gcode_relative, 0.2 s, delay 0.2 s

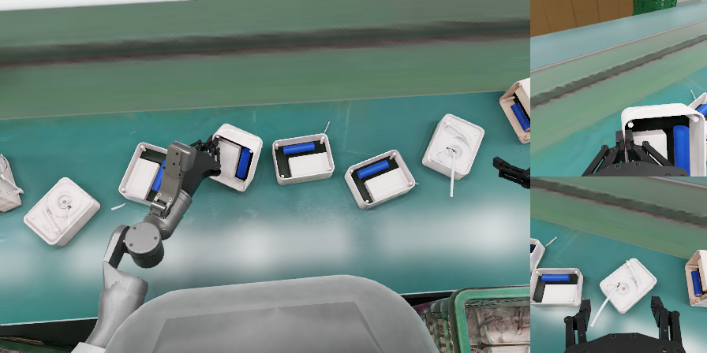R 362 -437 226, 75 29 -60, 37 -93 1, 72. L 467 100 112, 86 -46 -24, -47 -88 0, 2. Camera 116 15 921, 31 -2 -95, -6 -100 0

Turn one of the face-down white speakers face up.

T2 G91 G1 X2.0 Y4.0 Z0.1 A-2.3 B-5.2 C4.4 S0.0
